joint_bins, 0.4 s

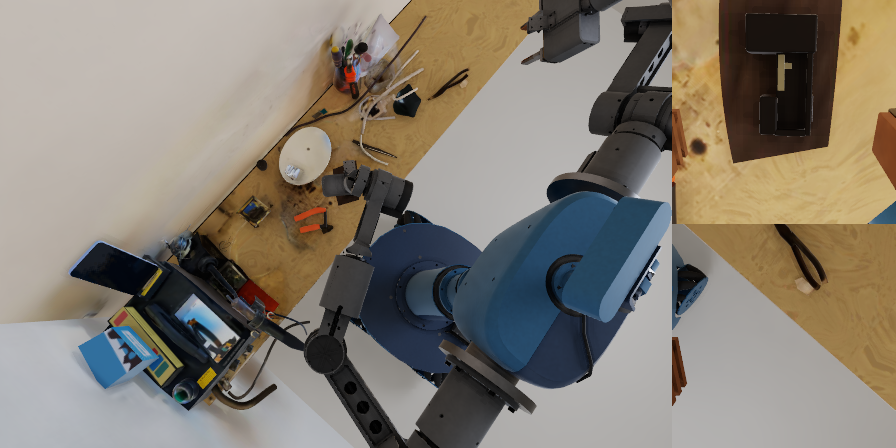R joints -132 -3 114 -72 116 -7, 267 -449 284, 31 5 -95, 60 -78 16, 68. L joints 0 108 -53 -84 77 -26, 413 -18 76, 18 -18 -97, -73 -69 -1, 60. Camera 269 234 1062, 11 -15 -98, -80 -60 0

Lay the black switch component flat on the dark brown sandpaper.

128 128 128 128 128 128 255 108 142 155 106 133 142 255
